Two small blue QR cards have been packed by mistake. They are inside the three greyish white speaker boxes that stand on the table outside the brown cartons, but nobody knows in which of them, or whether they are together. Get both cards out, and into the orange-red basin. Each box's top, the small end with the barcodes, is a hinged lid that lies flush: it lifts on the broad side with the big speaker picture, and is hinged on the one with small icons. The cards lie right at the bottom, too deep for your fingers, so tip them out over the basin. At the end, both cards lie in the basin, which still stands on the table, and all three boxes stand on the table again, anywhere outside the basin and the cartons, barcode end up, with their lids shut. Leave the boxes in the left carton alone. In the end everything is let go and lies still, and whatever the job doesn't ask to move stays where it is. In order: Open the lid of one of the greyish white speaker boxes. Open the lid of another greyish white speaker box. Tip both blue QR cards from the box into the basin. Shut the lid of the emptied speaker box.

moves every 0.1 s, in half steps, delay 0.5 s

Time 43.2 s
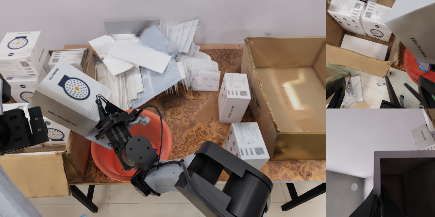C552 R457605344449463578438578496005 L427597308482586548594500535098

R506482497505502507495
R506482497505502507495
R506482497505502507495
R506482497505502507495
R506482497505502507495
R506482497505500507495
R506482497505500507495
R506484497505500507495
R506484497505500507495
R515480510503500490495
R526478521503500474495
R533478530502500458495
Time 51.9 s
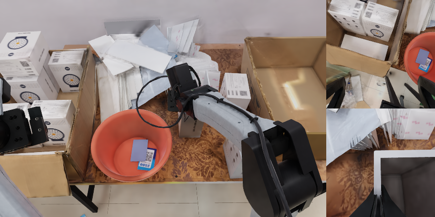C552 R517647373501577564600499500005 L427597308482586548594500535098

R493492513508500505500
R493492513508500505500
R493466513508500505500
R493440511508500505500
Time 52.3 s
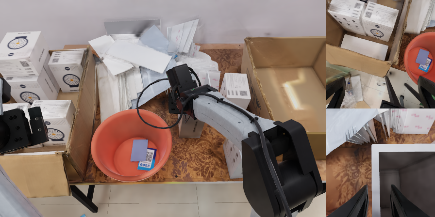C552 R518648371503580560600497500033 L427597308482586548594500535098

R495416512508500505500
R495404506506500505500
R505384488504500502505
R513368475502500502505
R518360462500500502515
R519360456498500500512
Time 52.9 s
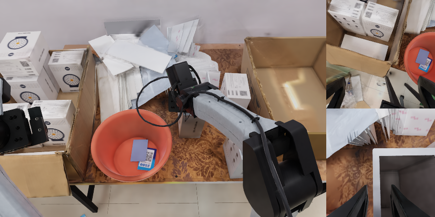C552 R518645372502579561600497500033 L427597308482586548594500535098

R543404454496500500521
R567448457492500497515
R568488463490500497508
R573518476490498499505
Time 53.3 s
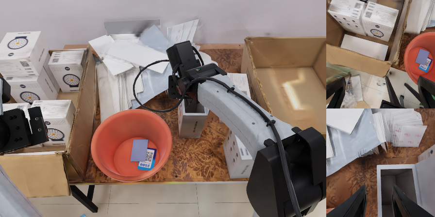C552 R517627372501577564600499500040 L427597308482586548594500535098

R566540483490494499505
R559546490490492501500
R536554502494494503500
R507562509495492506500
